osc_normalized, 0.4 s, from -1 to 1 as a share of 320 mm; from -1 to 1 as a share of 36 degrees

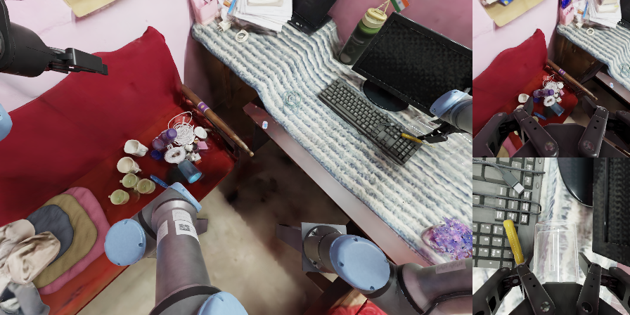R 473 -734 343, 20 9 -98, 78 -61 11, 77. L 376 359 744, 50 -1 -87, -1 -100 0, 88. Camera 89 -6 1074, 29 5 -95, 7 -100 -3

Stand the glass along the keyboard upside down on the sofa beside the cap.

[0.001, 0.001, -0.003, 0.000, 0.000, 0.000, -0.69, 0.000, 0.000, 0.000, 0.000, 0.000, 0.000, -1.00]
